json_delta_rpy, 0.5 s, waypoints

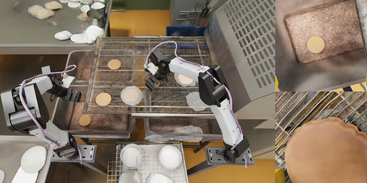R 422 -37 13, 19 22 -96, 74 -67 0, 94. L 302 446 39, 29 -9 -95, -24 -97 2, 94. Camera -160 38 845, 52 3 -85, 2 -100 -2

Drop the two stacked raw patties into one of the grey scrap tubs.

{"right": {"position": {"x": 2.5, "y": -57.8, "z": 66.6}, "rotation": {"roll": -0.7, "pitch": 0.7, "yaw": -13.8}, "grip": 0.94}, "left": {"position": {"x": -4.4, "y": -126.5, "z": 34.8}, "rotation": {"roll": 2.7, "pitch": 5.7, "yaw": -12.0}, "grip": 1.00}}
